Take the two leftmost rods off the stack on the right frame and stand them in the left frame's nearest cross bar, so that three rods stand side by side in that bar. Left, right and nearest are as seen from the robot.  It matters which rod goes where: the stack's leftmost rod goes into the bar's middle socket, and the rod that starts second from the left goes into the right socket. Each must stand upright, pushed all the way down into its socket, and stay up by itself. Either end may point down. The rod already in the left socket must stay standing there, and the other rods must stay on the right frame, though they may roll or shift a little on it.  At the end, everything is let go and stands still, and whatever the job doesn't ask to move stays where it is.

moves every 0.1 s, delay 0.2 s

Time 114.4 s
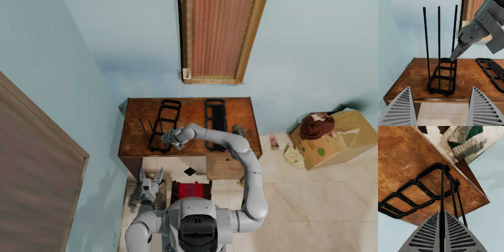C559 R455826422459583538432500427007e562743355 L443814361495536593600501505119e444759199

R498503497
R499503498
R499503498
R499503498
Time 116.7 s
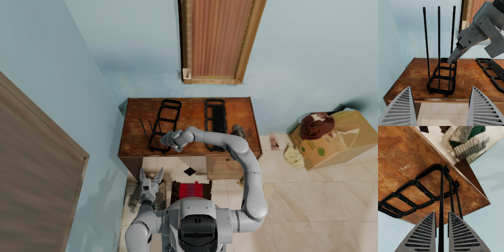C559 R454827420460582540432502427025e562744355 L443814361495536593600501505119e444759199

R500499499500500500509
R502498498500500500509
R510493490500500500516
R518487483500500500513
R525480476500500500517
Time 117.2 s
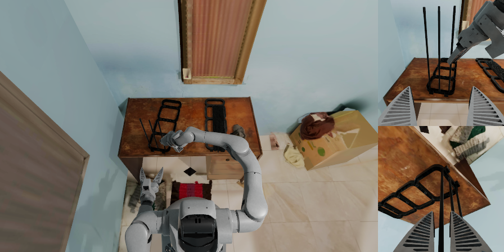C559 R455827419460582540432502427036e564744355 L443814361495536593600501505119e444759199

R531475473500500500512
R527478478501500501511
R521482485501500501506
R511489492
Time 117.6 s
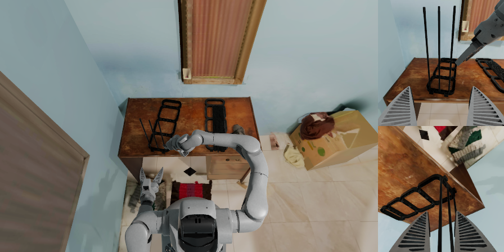C559 R465821408460583539432502427056e576742355 L443814361495536593600501505119e444759199

R503493500
R500496502
R499497501
R499497501
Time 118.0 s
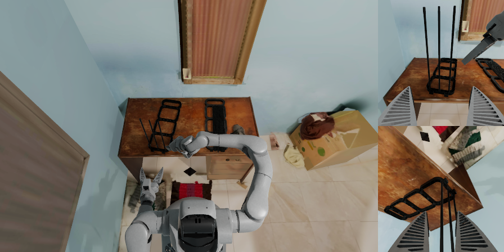C559 R469818405460583539432502427059e582740354 L443814361495536593600501505119e444759199

R499497501
R500497501
hold
hold
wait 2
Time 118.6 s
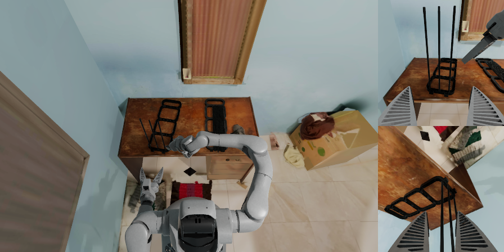C559 R469817406459582540432502427059e582740354 L443814361495536593600501505119e444759199

hold
hold
hold
hold
